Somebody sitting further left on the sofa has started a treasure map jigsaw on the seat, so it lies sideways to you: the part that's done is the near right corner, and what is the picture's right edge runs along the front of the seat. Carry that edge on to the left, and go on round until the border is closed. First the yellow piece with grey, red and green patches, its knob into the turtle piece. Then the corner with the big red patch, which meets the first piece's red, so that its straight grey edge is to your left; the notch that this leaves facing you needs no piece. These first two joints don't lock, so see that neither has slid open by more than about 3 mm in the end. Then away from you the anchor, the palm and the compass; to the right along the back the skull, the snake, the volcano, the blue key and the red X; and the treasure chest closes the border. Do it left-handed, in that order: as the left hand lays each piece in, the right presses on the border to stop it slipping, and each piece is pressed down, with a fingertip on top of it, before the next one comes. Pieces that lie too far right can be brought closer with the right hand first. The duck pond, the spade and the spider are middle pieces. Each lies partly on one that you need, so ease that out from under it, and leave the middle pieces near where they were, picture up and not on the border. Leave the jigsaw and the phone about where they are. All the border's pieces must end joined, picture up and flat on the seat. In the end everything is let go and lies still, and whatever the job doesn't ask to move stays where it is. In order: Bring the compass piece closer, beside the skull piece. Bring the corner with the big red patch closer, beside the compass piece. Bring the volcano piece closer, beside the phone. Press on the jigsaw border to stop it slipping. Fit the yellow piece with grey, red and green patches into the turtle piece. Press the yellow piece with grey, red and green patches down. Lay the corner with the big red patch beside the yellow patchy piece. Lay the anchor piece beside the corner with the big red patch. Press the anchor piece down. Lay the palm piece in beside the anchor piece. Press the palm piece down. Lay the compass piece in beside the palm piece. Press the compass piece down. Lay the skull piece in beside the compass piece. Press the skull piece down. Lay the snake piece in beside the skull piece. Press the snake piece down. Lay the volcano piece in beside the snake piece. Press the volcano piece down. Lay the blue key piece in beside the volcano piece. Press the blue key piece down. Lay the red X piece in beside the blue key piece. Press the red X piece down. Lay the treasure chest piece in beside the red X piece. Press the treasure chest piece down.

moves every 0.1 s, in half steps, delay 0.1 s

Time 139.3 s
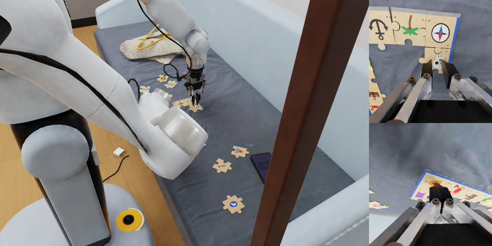C540 R494703462529588537421500562000e491597354 L505700526501600499587500550017e450557506

L497486507498402499540
L503498495496390498535
L503500495498390499516
L501500498498390499507
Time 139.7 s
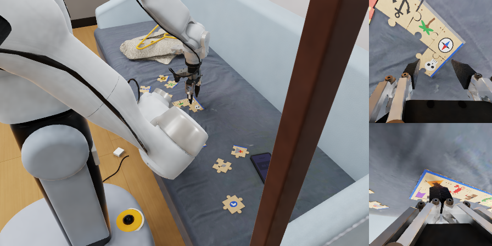C540 R494703462529588537421500562000e491597354 L504697529502600500545499589057e446555511

L503500495496390498500
L481494520497422496500
L464486547501452498500
L467488544503474499500e482474524
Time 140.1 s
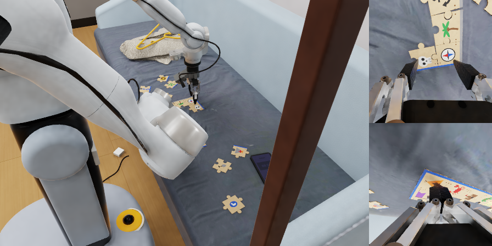C540 R494703462529588537421500562000e491597354 L502696531502600502472499596064e438559515

L470492539504476497500e487474518
L464492551505472498500
L467496546503478499500
L469498545504478497500
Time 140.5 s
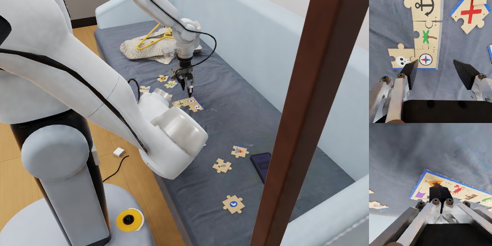C540 R494703462529588537421500562000e491597354 L495695540503600504454498589064e433556520

L466498548503470495500
L466498542502476496500
L466500543504476497500e483488512
L466500543502470496500e483490512
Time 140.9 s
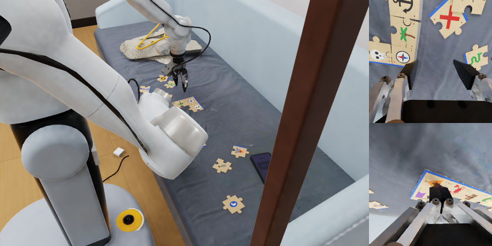C540 R494703462529588537421500562000e491597354 L489695549505600507439498579064e427556523

L466498543503478499500
L468498547504478497500
L471502541502476496500
L467504544504476497500
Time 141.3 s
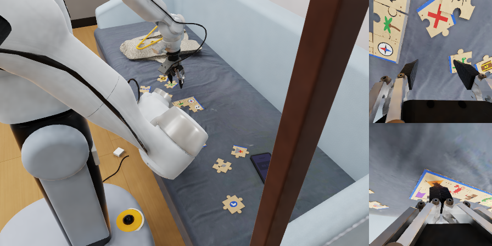C540 R494703462529588537421500562000e491597354 L483695556506599509426498568064e424555525

L474508536504480497500
L482510524502484496500
L485510522501488498500
L486508520501490498500
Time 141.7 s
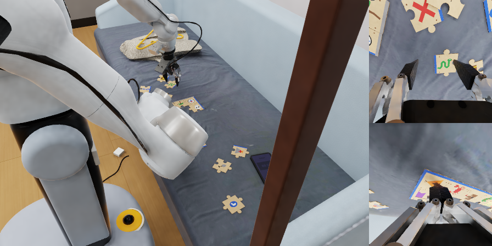C540 R494703462529588537421500562000e491597354 L478697563506599511418499558064e420556526

L490506515501492498500
L492506512501492498500
L494504513501492498500
L493504514501494498500
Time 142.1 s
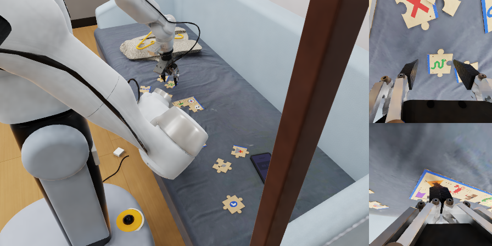C540 R494703462529588537421500562000e491597354 L476699565507599512415499553064e419558526

L494504513501494498500
L497502507
hold
Le507494499
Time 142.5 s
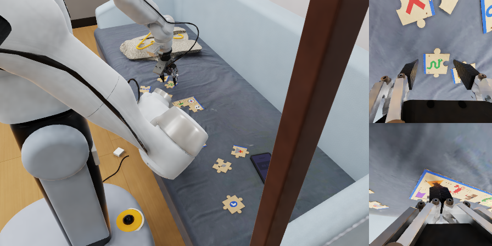C540 R494703462529588537421500562000e491597354 L475700567507599513414499551064e419559526

Le509494500
L503498504
L504498500
hold
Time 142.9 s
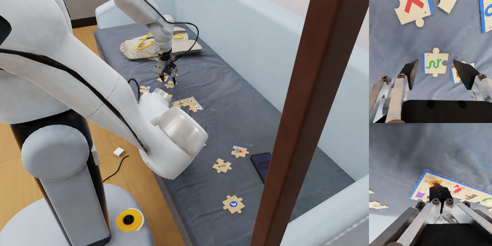C540 R494703462529588537421500562000e491597354 L475699567507599513414499550064e420558526

hold
hold
hold
hold
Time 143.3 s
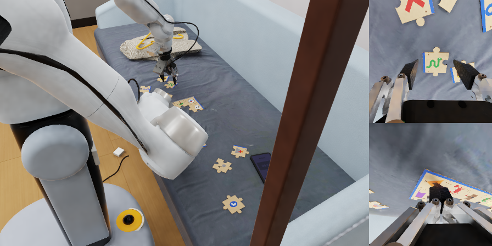C540 R494703462529588537421500562000e491597354 L475699567507599513413500550064e420558525

hold
L500506500
L500512500
L497516501
L495518502
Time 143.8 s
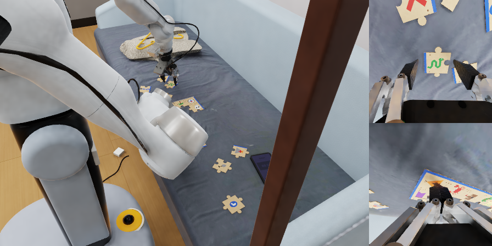C540 R494703462529588537421500562000e491597354 L476700567507599513414500550064e421559525

L495512502
L496506500
hold
hold
